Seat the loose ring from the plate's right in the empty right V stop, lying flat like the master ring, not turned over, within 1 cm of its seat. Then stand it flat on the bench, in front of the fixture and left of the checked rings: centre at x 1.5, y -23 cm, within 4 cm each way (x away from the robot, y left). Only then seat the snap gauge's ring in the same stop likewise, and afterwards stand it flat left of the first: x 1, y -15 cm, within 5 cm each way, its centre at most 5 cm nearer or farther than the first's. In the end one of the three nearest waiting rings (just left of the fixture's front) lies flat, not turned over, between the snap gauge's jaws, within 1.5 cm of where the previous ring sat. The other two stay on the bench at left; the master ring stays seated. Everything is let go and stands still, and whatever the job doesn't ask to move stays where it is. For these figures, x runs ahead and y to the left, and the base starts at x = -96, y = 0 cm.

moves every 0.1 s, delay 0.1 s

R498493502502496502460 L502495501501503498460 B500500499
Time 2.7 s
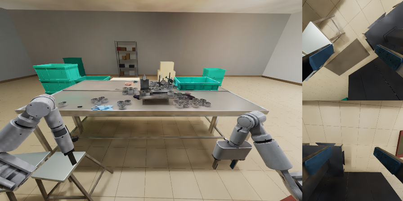C525 R605649340501600500600499503094e635609297 L396627338504600494576493435094e360590304 E500526

R494485506505492504460 L503491500501505496460
R493477508507489505460 L506485502503508494460e483481497
R492472509509487506468e524479500 L508481503504510493467e478475495
R492471510510486507482e529475498 L506479503504510493481
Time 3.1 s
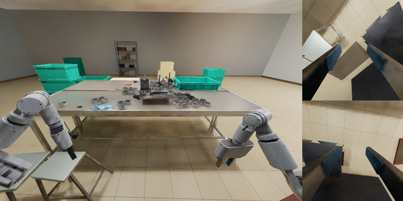C525 R602641342494599509598505519045e639606297 L399620340513599499567491427045e357586304 E500526

R493471510509486506493 L507480503503510492493
R492470510509486506500 L508480502503510492500
R491470510509486507500e519482497 L508480502504510492500e489484496
R491470510509486507500e521480495 L508480503504510493500e488484496
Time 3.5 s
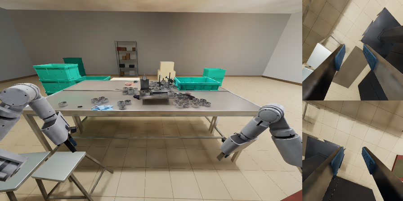C525 R599629345482597519591510540040e647599296 L403610343525597504553490416039e354580303 E500526

R492470509510485507500 L507480503503510493500
R492470509510486507500 L507480502503510492500
R492470509509487507500 L508480503504510492500
R491470509509486507500 L508480503504510492500
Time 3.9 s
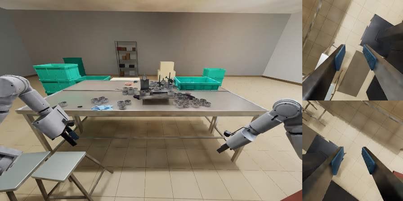C525 R596618348468591525579511560040e653593295 L406601345535593506539491408039e351575303 E500526

R491469510509486507500 L508480503503510492500
R491469509509486507500 L508480503503510492500
R491469509509486507500 L508479503504510492500
R491470509509486507500 L508479502504510492500
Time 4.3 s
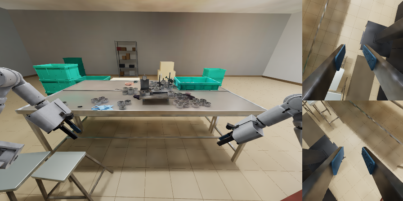C525 R593606351454584527563509577040e654590295 L409592347547588506523494403039e352573304 E500526

R491469509509486507500 L509480502503510492500
R491469508509486507500 L509480503503510493500
R491468509509486508500 L508480503504510493500
R492473508507489507500 L507483502503508493500
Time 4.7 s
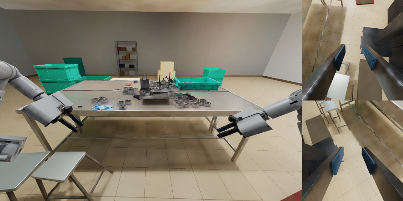C525 R590594354440576526544504590040e654588297 L413582349557582504508499400039e354569306 E500526

R493478506506491505500 L505487501502507494500
R496488503504495503500 L502494500500504497500
R498495502
R499497502 L500502498
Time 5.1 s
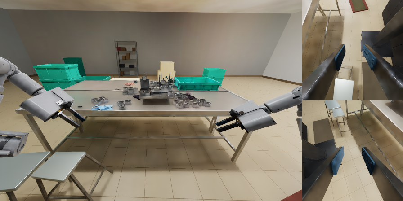C525 R589589355435572525536500593040e652586299 L415579350562578502502502400039e356568307 E500526

R499497501 L500502498
R498497501 L499502498
R498497502 L499501498
hold
hold
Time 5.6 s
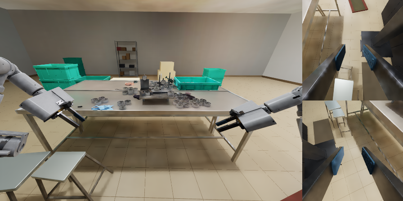C525 R589589356435572525536500593040e652586300 L415579349562578502501501400039e356567307 E500526

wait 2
B505500500
B510500500
B515500501
B519501501
B521501501
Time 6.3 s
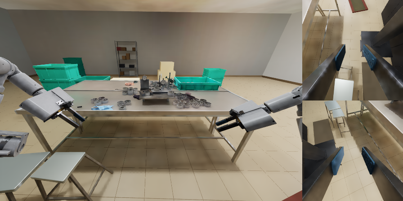C525 R589588357435571525536500593040e652586301 L415579350562578502501501400039e356568308 E500526

B521501501
B521501501
B521501501
B521501501
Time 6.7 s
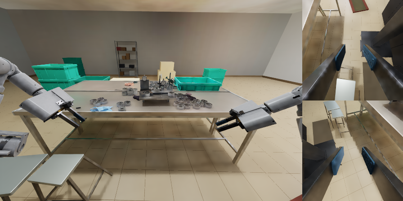C525 R588589358435571525536500593040e652587301 L415579351562578501501501400039e355568309 E500526

B521501501
B521501501
B520501501
B520501501
